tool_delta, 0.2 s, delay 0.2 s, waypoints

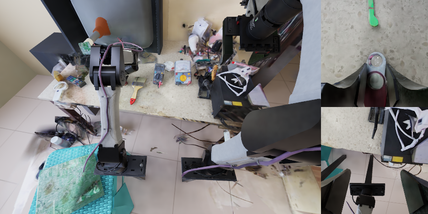R 238 244 342, 2 86 51, 100 0 -4, 87. L -291 548 575, -84 52 14, 17 1 98, 32. Camera 568, -2 83 56, 100 2 0

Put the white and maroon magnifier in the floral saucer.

R500500501500501499499 L525502471499505498468
